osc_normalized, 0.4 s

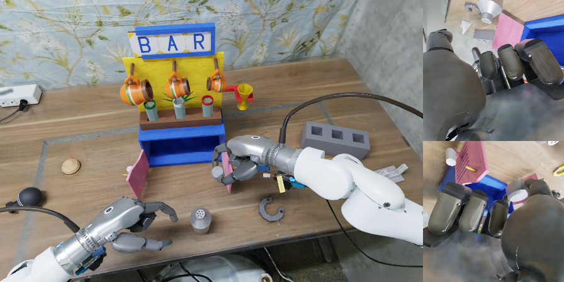R 428 -61 185, -5 49 -87, -100 -1 6, 30, tips -53 -141 235, -53 -183 237, -22 -139 139, -2 -145 133, 13 -153 127. L 315 79 170, -21 -75 -63, 91 -39 16, 38, tips -54 146 218, -55 196 219, -21 150 135, -3 156 125, 14 163 110. Camera 108 26 793, 57 -12 -82, -20 -98 0

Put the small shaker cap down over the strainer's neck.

[-0.191, 0.185, -0.114, 0.005, 0.007, 0.123, 1.00, 0.000, 0.000, 0.000, 0.000, 0.000, 0.000, 0.000, 0.000, 0.000, 0.000, 0.000, 0.000, 0.000, 0.000, 0.000, -0.024, 0.019, 0.018, -0.016, -0.031, -0.030, 0.15, 0.000, 0.000, 0.000, 0.000, 0.000, 0.000, 0.000, 0.000, 0.000, 0.000, 0.000, 0.000, 0.000, 0.000, 0.000]
